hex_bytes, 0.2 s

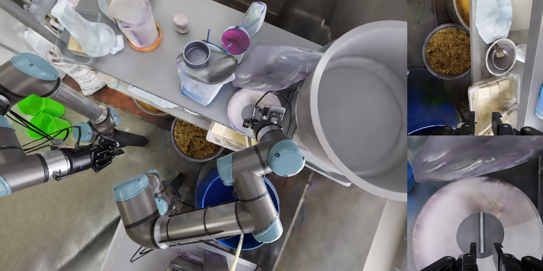R 210 643 116, 10 89 44, 98 0 -21, 25. L -294 597 7, 48 85 23, 39 -44 81, 25. Camera 1187, 0 100 9, 100 0 0

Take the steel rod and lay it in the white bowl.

8027FD7EE800800800B85800800800800800800B62
